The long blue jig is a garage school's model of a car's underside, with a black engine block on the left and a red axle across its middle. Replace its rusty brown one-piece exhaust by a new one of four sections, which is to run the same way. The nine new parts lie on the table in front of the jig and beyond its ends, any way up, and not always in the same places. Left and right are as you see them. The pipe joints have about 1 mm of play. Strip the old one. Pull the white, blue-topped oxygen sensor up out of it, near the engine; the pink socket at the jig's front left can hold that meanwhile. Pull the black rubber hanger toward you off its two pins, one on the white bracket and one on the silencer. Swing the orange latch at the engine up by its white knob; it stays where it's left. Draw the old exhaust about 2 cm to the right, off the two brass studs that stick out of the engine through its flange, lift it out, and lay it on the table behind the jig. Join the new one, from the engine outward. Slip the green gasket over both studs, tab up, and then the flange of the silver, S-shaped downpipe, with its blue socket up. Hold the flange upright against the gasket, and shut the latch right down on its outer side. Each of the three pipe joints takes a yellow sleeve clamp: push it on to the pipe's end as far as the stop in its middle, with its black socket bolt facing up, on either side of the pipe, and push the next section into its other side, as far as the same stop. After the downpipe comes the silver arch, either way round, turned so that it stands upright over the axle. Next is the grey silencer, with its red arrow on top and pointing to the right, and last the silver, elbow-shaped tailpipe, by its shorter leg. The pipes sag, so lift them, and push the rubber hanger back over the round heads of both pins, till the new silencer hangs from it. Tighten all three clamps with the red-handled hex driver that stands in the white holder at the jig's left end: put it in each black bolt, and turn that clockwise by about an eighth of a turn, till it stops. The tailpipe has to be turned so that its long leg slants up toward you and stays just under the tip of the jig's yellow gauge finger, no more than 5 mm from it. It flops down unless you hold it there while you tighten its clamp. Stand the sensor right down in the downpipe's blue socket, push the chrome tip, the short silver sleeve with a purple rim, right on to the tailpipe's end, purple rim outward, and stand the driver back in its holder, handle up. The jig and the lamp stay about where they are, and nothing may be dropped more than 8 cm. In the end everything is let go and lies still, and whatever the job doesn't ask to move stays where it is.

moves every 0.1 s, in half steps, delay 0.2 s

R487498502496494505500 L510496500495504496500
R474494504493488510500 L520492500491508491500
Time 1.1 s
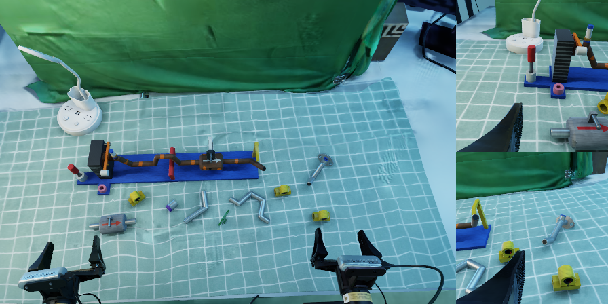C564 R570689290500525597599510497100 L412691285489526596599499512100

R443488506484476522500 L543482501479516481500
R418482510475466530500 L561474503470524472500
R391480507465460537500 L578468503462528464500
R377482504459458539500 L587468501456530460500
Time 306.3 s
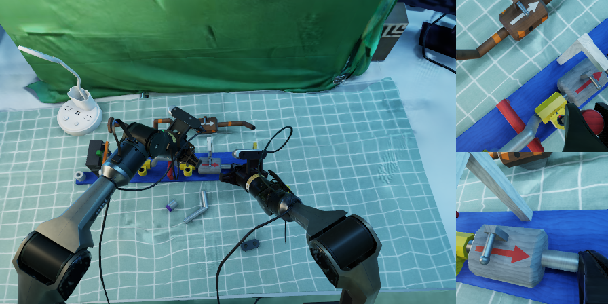C564 R507721345460566564591536520000 L478691345528590533579498439017

R559494490491514501500
R559492472482524506500
R559492455473532507500
R563498433460542509500
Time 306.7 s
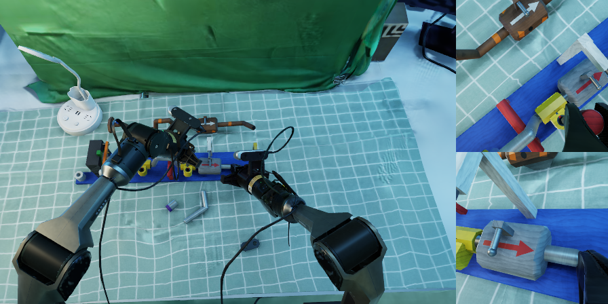C564 R508718343458564564590539520000 L478691345528590533579498439017

R564500417449548512500
R564504405440552516514
R563508398435554519507
R561514397432554522508
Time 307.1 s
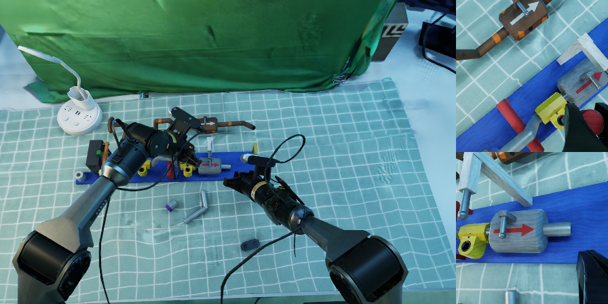C564 R511713332463573558588547497003 L478691345528590533579498439017

R559516396429554521500
R554520397429552521512
R553520398428552520509
R550524402428552517512
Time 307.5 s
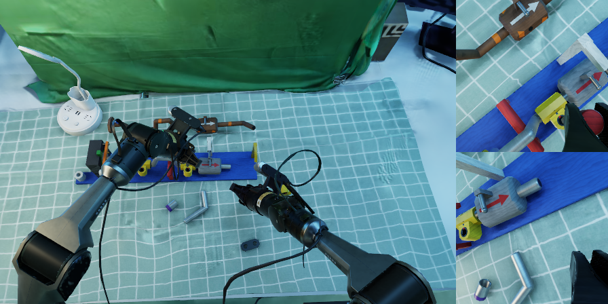C564 R514711317465584541577551461015 L478691345528590533579498439017

R547524405428552517508
R544524407427552515511
R542524408426552516508
R539524413427548515510
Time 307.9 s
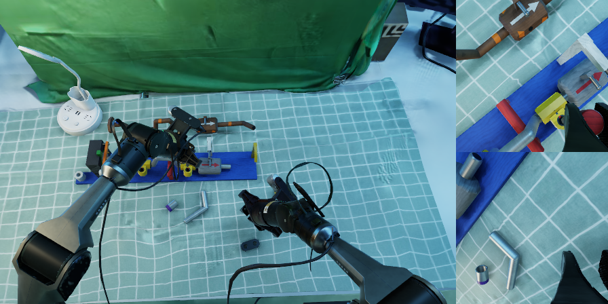C564 R517713304464591521560539430029 L478691345528590533579498439017

R534524417429546514507
R529520427437540511507
R525520435443536509500
R523520449455528505500
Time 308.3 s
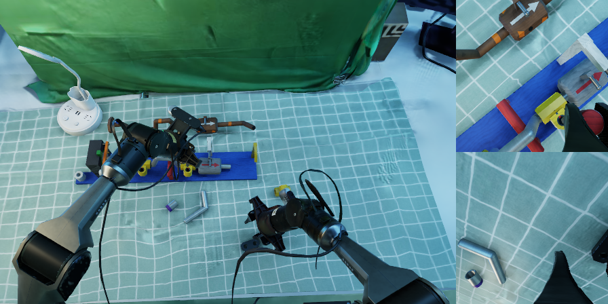C564 R520714294459591501541519411041 L478691345528590533579498439017

R521518460464522504500
R519514469472516503500
R520512473480514502500
R520510476481512501500
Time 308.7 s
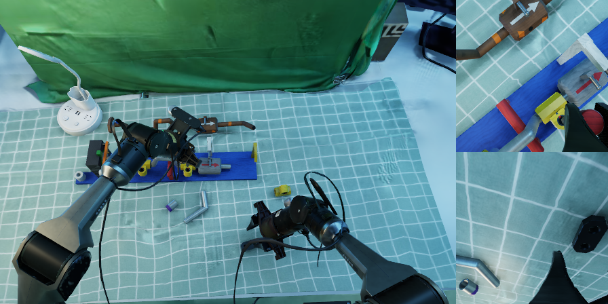C564 R521715291458590493534509406042 L478691345528590533579498439017

R518510477481512501500
R518508480482512503500
R518508480482512503500
R513508481486508501500
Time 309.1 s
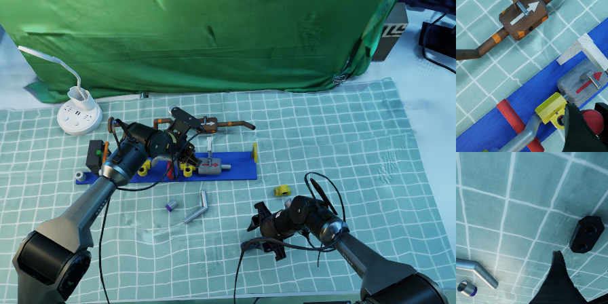C564 R521716290457590492532507406042 L478691345528590533579498439017

R508506487491504501500
R503502493
hold
hold
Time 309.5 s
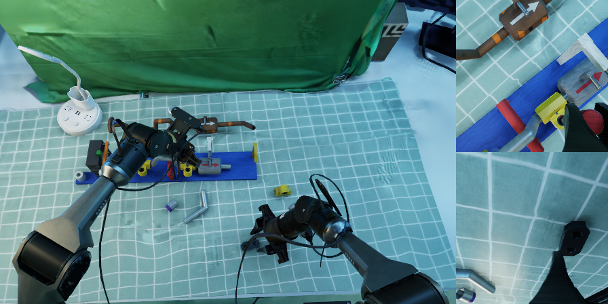C564 R523716288456589488528501404042 L478691345528590533579498439017

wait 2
R496508498
R492514499502498499500
R482526498
R477534502508498497500
R475534503508500497500
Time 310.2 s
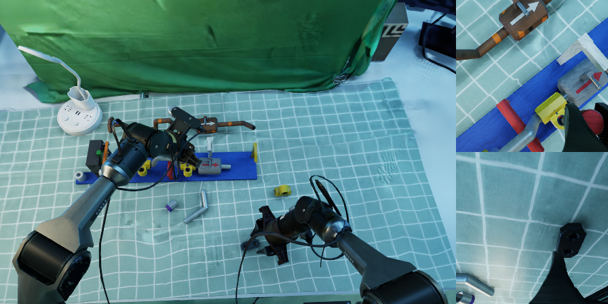C564 R522718287456589486528499404042 L478691345528590533579498439017

R479530505508500497500
R485520506507500500500
R490514507507498500500
R495508506506498501491
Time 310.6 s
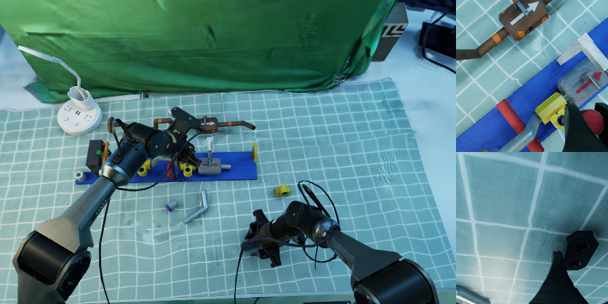C564 R519723286457590487528500404042 L478691345528590533579498439017

R496506505504498499491
R496502505504498499494
R497502507
R497502507
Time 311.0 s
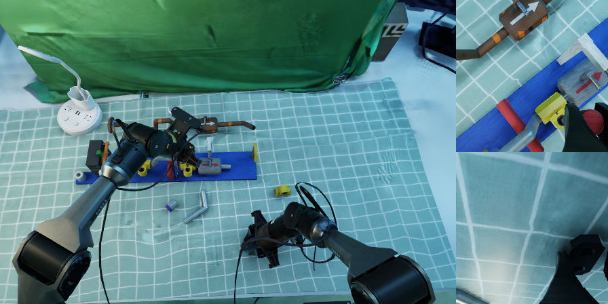C564 R518724286457589487528500404034 L478691345528590533579498439017

R497502507
R499500506504498499495
R499500506504498499495
hold
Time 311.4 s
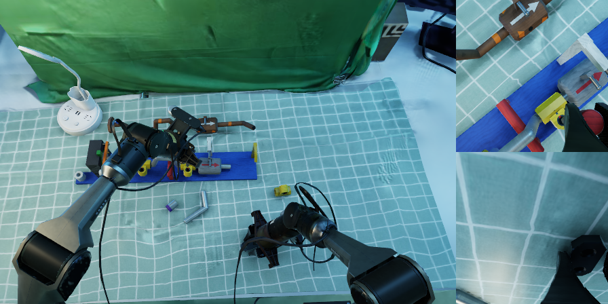C564 R518724286457590488528500404032 L478691345528590533579498439017

hold
hold
hold
R500500503503500500481
R500500503503500500481
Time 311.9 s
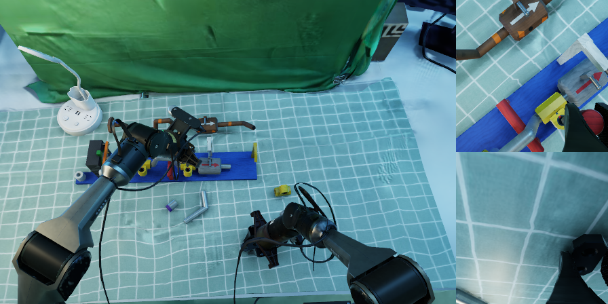C564 R518724286457590488528500404030 L478691345528590533579498439017

R501500504502500499488
R502500503502502499488
R502500503502502499488
R500484503
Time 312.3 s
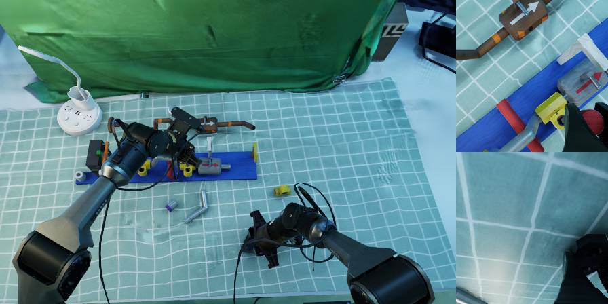C564 R518724286457590488529501404024 L478691345528590533579498439017

R501468502
R500454500
R498446497
R497458492495498503490
R499474488494498502490
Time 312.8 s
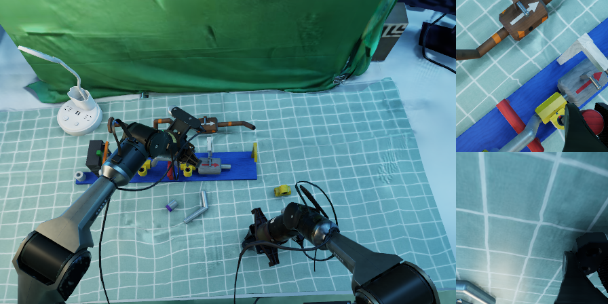C564 R518720288458590492527504404024 L478691345528590533579498439017

R499484488494496502490
R497488490494496502490
R497488490
R499488491
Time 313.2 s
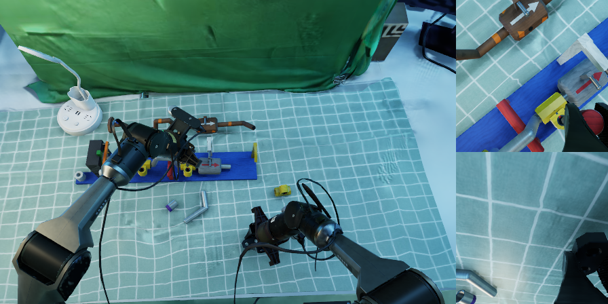C564 R518718288458590491528504404024 L478691345528590533579498439017

R500490493
R500494497
hold
hold
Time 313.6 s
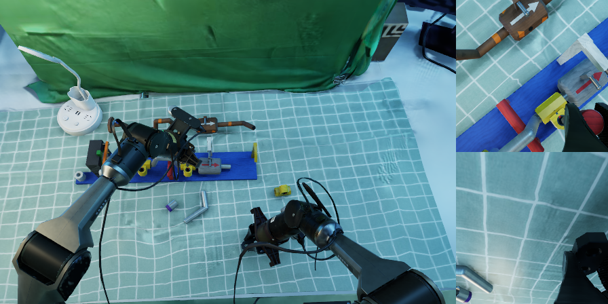C564 R518717286457590488530502405024 L478691345528590533579498439017

hold
R496498508508498501490 L497490495498494494490
R492498513517496503490 L490480490496488488490
R484496529536488506490 L481458477490474473490
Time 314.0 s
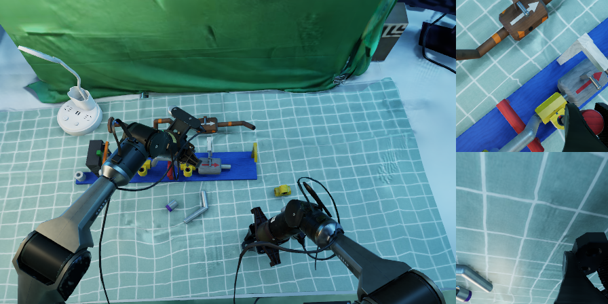C564 R518717287457590489530502404024 L478691345528590533580497439017

R478496541552480507490 L470442465488462462490
R472496550562474504490 L464428460485452454490
R470494554568472503490 L463422455482448451490
R468494558569470497490 L463422455481446450490
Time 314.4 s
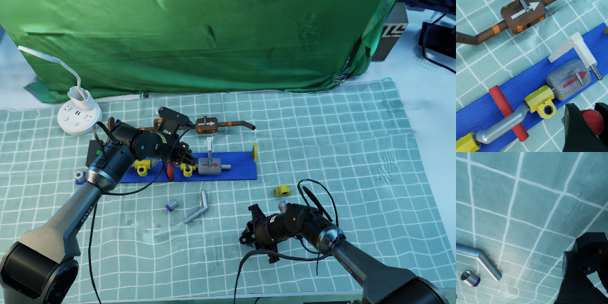C564 R515715292454589505538524411024 L474683340537586534587480455017

R469494559570470491490 L463422452480446448490
R470492561571470486490 L463422452480448448490
R472492560570470481490 L465424454480448448490
R474496560569472475490 L467430457481452452490
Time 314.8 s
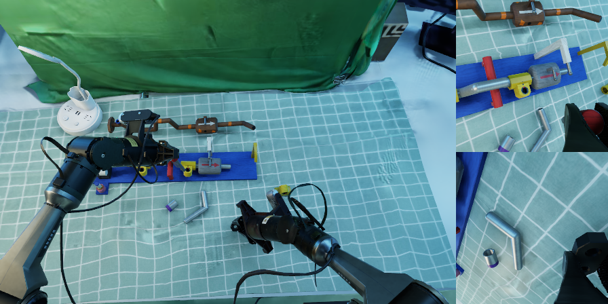C564 R509713302452583530553554434024 L468669332550577539586452485017

R474498560567476469490 L468436459481454457490
R474498560565478463490 L473450465484464464490
R476496562565482456490 L478460469486470471490
R476492566564486452490 L485478479490480480490
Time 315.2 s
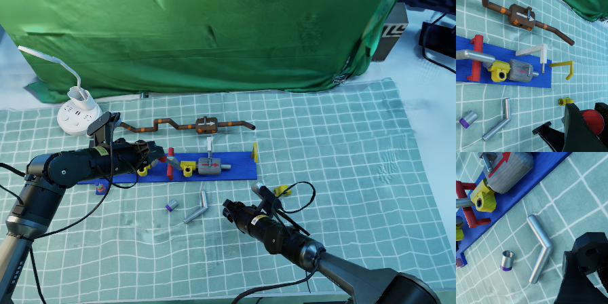C564 R503711312457572554571564470024 L463656325557567548570430514017

R476488566561488448490 L491488484491488487490
R478488565560492447490 L496498491494494495490
R478488562560494442490 L495502494
R482488560557500442490 L497504495
